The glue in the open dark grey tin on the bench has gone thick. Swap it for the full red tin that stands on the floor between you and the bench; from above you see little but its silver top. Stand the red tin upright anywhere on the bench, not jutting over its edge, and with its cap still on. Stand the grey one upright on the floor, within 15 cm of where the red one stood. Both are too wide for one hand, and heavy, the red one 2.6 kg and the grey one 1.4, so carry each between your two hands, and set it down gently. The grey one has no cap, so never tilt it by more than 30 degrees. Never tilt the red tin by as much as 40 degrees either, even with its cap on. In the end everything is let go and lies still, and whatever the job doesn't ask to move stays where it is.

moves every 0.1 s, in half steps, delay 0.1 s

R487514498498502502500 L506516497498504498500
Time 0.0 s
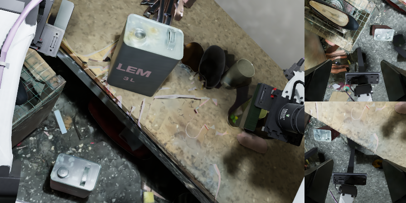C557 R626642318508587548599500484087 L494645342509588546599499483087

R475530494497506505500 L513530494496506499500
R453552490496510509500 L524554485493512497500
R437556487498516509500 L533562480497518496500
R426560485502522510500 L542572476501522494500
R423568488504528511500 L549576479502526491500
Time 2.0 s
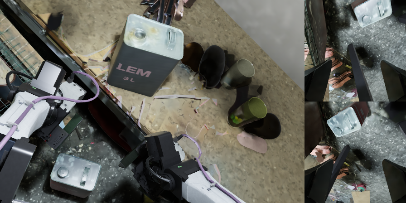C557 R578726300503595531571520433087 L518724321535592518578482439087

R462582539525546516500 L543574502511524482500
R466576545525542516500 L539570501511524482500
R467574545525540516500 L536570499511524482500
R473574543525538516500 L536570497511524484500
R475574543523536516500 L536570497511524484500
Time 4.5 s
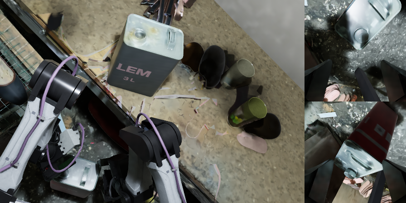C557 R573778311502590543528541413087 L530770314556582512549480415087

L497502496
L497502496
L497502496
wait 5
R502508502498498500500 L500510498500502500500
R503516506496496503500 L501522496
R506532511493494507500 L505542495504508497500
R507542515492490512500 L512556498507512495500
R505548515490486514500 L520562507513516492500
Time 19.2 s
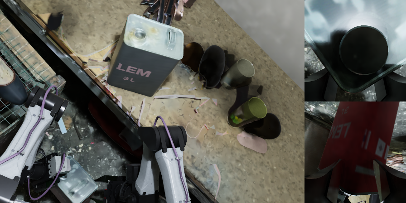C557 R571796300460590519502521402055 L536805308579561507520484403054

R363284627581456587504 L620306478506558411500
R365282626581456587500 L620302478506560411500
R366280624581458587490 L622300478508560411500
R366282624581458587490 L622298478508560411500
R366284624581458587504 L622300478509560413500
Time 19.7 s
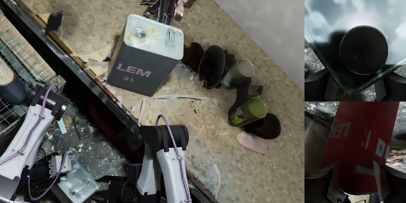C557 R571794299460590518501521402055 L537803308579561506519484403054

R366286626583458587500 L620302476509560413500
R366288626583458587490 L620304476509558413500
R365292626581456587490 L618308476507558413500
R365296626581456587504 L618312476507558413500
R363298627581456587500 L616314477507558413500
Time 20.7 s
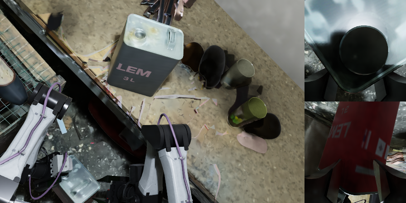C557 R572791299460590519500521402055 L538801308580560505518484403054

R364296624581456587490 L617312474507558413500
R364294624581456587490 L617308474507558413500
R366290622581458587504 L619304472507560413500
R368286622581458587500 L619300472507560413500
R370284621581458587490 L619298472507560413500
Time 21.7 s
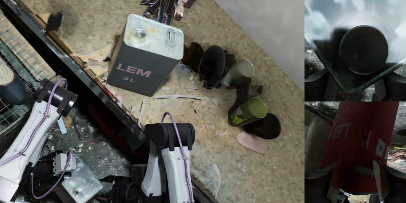C557 R572786299460589521499522403054 L538795308578563505518485403054

R375290616580460583500 L620310468503560408500
R375290616580460583500 L620310468504560410500
R375292618580462581500 L621314470504560410500
R377294618580462581500 L621314470504560410500
R377296618580462581500 L618316468504560410500
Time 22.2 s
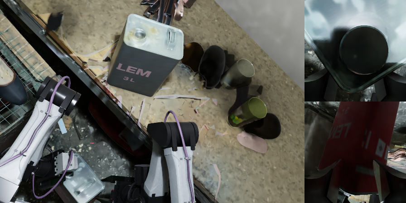C557 R573782298460589521498522403054 L539790308578563504517485402054

R377298616580462581500 L618318468502560410500
R379298616579462579500 L618320468502560410500
R378296614579462579500 L618316466502560410500
R378294614578462581500 L616312467502558410500
R376294614578462581500 L614314465502558412500
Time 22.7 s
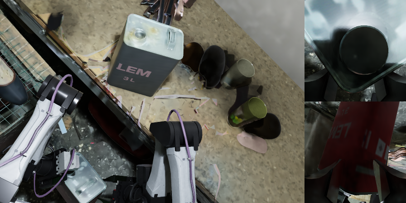C557 R574778298461589522497523403054 L540787308578563503515486402054

R376298614578462579500 L614318465500558411500
R376300612578462579500 L613320461500558413500
R378300612578462579500 L613320461500558413500
R378300610578462579500 L611320461500558413500
R378300610576460580500 L611322459498558411500
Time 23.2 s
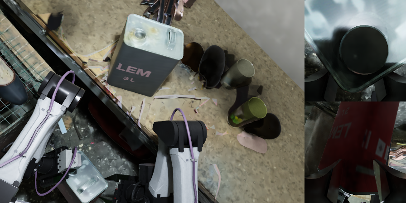C557 R574774298461589524496524403054 L540782309578563503515487402054

R377302608576460580500 L611322459498558411500
R377300608576460580500 L610320458498558411500
R375298606576460580500 L608316456498558413500
R373294607576460582500 L606312456499556415500
R371292609576460582500 L604308457499556415500
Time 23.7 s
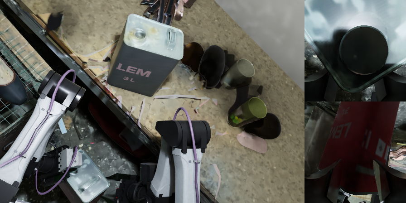C557 R575772298463590524496524403054 L541781309579561503514486402054

R371294609576460584500 L602310457499556417500
R373300607576460582500 L606320456498558413500
R373302605574460582500 L605322452496558413500
R373296605574460582500 L605318452496558413500
R371294605574460582500 L603312453496558413500
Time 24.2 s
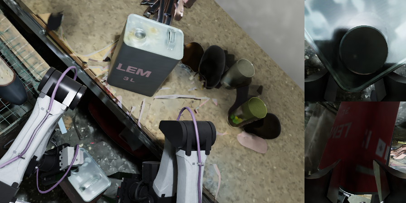C557 R575768299463590524496525403054 L541777309579562503515487402054

R369292607576460582500 L602308455499556415500
R367292608576458584500 L600304455499556417500
R368292610576458584500 L598306456501556416500
R367296608576458584500 L599312453499556415500
R367296606576458584500 L597310452499556415500
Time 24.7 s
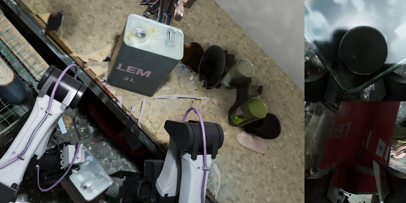C557 R575764299464590524496524403054 L541773309579561503515486402054

R365292606577458586500 L595306452499556417500
R363290606577458586500 L593302453499556417500
R363290608577458586500 L593304453501556416500
R363294606577458586500 L595310452499556417500
R363298604577456586500 L595314450499556417500
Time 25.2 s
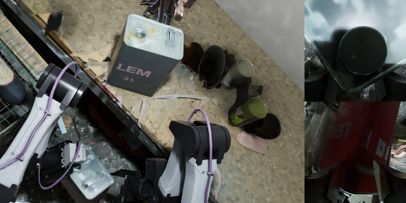C557 R575761299464590524496524403054 L541770310580561503515486402054

R363298604577456586500 L592312449499556417500
R363300604577456588500 L592314449499556417500
R361302607579456587500 L591314451499556417500
R361304607579456587500 L591316451501554418500
R361306607579456587500 L591316451499554417500
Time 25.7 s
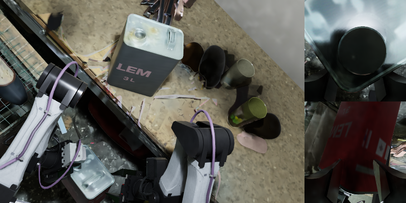C557 R575760299465591523496523403054 L542770310580560503514485402054

R361306607579456587500 L591318451499554417500
R361306607579456587500 L591318451499554417500
R361306607579456587500 L591318451499554417500
R361306607579456587500 L591316451499554417500
R361302607579456587500 L591314451499554417500
R361300607579456587500 L591312451499554417500
R361296607579456587500 L591308451499554417500
R361292607579456587500 L591304451499554417500
R359288607579456587500 L589300451499554417500
R359286607579456587500 L589298451499554419500
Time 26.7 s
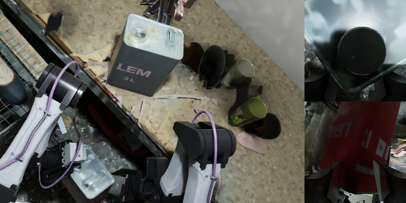C557 R575758299465591523496523403054 L542768310580560503514485402054

R359286607579456587500 L587298452499554419500
R357286607579456587500 L586298450499554419500
R357288607579456587500 L586298448499554419500
R357288605579456587500 L586300446499554419500
R356286604579454589500 L586298446499554419500
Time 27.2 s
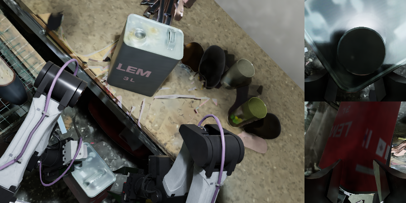C557 R575755300465591524496524403054 L542765311580560503514486402054

R356286604579454587500 L585298444499554419500
R356286604579454587500 L583296444499552419500
R354284604579454589500 L583294444499552419500
R354286604579454587500 L586298446499552419500
R356286602577454588500 L585298444497554419500
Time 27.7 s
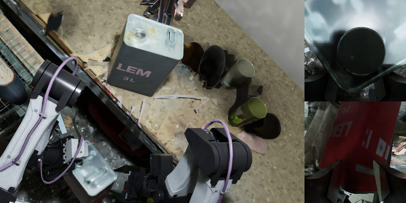C557 R575752300464590524496524403054 L541762311580560504515486402054

R356286602577454588500 L587302441497554417500
R363292598576456584500 L597322442498558411500
R367298593572458582500 L602330433494562410500
R367294593572458582500 L602326437494562410500
R365292594574458582500 L601322439496560411500
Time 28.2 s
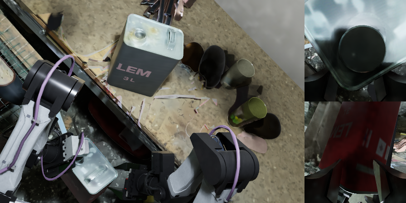C557 R574748301462589524497525403054 L539756311578562506518487402054

R365288596576458584500 L599316443498560411500
R363288598576458584500 L600312445500560411500
R364286600576458584500 L598308446500558413500
R362284600576458584500 L596304448500558413500
R362282602577458586500 L595300450503558414500
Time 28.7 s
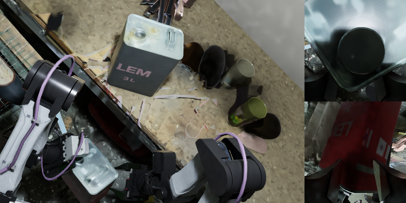C557 R574745300463590523498524403054 L540755310579561505517485403054

R361280605579458587500 L593296453503556414500
R359278605579458587500 L591292453503556416500
R359276607581458589500 L591288455503556416500
R357274607581458589500 L589288455505554418500
R357276605579458589500 L589290455503554416500
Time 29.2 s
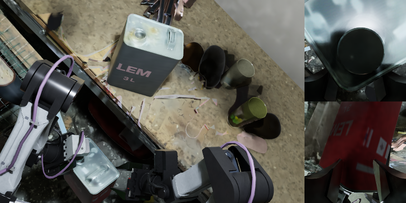C557 R574743301464590523498524403054 L541753311580560504516485402053

R356276604579456589500 L589288451503554418500
R356274602579456589500 L586286450501554418500
R356274602579456587500 L590292449501554416500
R361280597577456586500 L595304440498558413500
R360280593574456584500 L594304438496558413500
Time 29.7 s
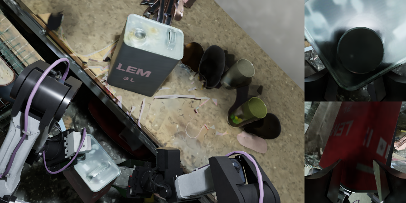C557 R574739302463589525498526403054 L540749312579561506517487402053

R361278595575456586500 L595300440499558415500
R361276597575456586500 L594296444499556415500
R359274599577456586500 L592292447501556416500
R358272603579458585500 L590288449501554416500
R358270603579458587500 L589284451503554418500
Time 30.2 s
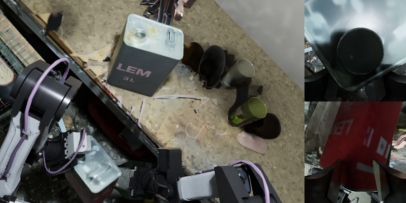C557 R574736300463590524497524403054 L540747311579561504516485402053

R360272603579456585500 L593294451503554414500
R361276599574456584500 L596300446498556413500
R361274597574456584500 L594296444498556413500
R361270599576456584500 L594292448501554414500
R360268601577456586500 L593288451503554414500
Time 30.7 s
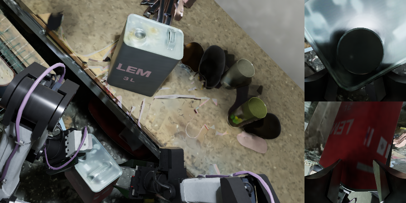C557 R573734300463590524497525403054 L540745311580560504515486402053

R360266603579456585500 L591284453503552416500
R361264605579456585500 L591282455503552416500
R363266604578456583500 L594286456503552414500
R362266602576456584500 L595286454503554414500
R362264600576456584500 L593284454503552414500
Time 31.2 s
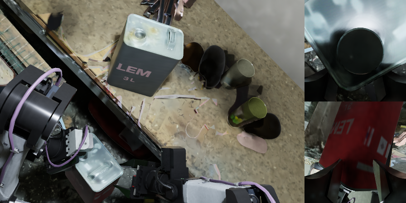C557 R573731300462590524497524403054 L540742310580560503515485402053

R362262602578456583500 L594278456505552416500
R361260605581456585500 L592274459505552416500
R363260604580458583500 L594282458505552414500
R365268596576456582500 L603314451502558408500
R367274585572456580500 L607328442497562407500
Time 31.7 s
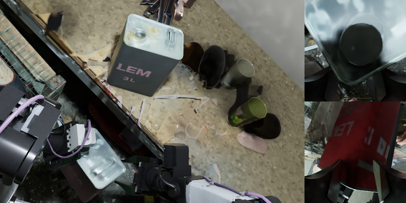C557 R573727302461588527497528404053 L538733313577563508519490402054

R367274585572456580500 L607326442498562409500
R368272589574458582500 L608322448502562408500
R369274595576458582500 L609322454503560408500
R369276597576458582500 L608322456503560408500
R369276597576460582500 L608322456503560408500
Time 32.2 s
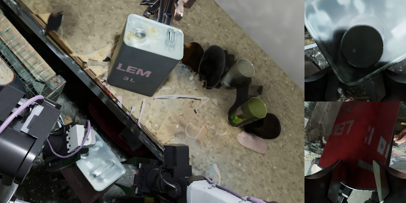C557 R572726300461589525498526403054 L538733311578563506518486403053

R369276597576460582500 L608322456505560408500
R369278597576460582500 L608322456505560408500
R369278597576460582500 L608322456505560408500
R369278597576460582500 L608322456505560408500
R369278597576460582500 L608322456505560408500
R369274597576460582490 L608320456505560408490
R369272597576460582490 L608316456505560408490
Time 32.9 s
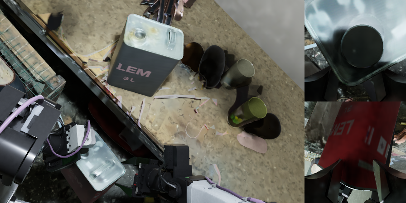C557 R572726300461589524498526403054 L538733311578563506518486403053

R369268597576460582490 L608312456505560408490
R369264597576460582490 L608308456505560408490
R369258597578458583490 L608300456505560408490
R367256597578458583490 L608294456505560408504
R367252597578458583490 L610288456505562408500
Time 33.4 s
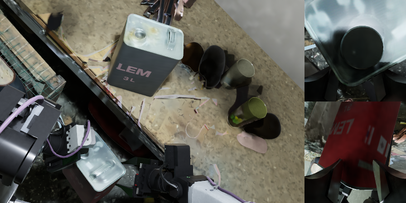C557 R573724300461589524498525403053 L539733310578562505518485403053

R367248597581458585490 L608282456505562408490
R365244598581458585490 L607276454507562407504
R365240598583458587504 L607268454507562407500
R366238600583458587500 L607262454507562407500
R364236600583458588500 L607256454507562407500
